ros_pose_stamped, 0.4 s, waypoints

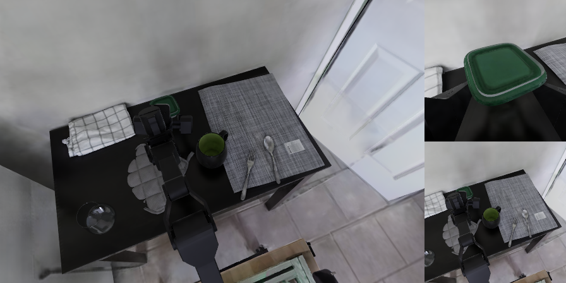R 642 1 74, 85 -20 -49, -27 -96 -8, 79. Camera 150 0 768, 44 -15 -89, -33 -94 0
pose: {position: {x: 0.6423, y: 0.0007, z: 0.0741}, orientation: {x: 0.853, y: -0.140, z: 0.502, w: 0.034}}
gripper: {position: 0.0788}

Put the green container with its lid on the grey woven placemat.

pose: {position: {x: 0.6548, y: -0.0137, z: 0.0937}, orientation: {x: 0.853, y: -0.146, z: 0.501, w: 0.031}}
gripper: {position: 0.0746}
